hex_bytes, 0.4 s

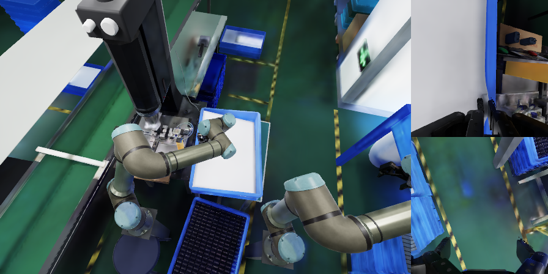R 808 888 292, 0 100 0, -81 0 58, 88. L -29 1144 620, -49 87 3, -86 -49 11, 9. Camera 1270, 0 86 50, 100 0 0

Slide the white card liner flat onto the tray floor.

80080080080080080000080B7C87EB7A67F67EEFF7
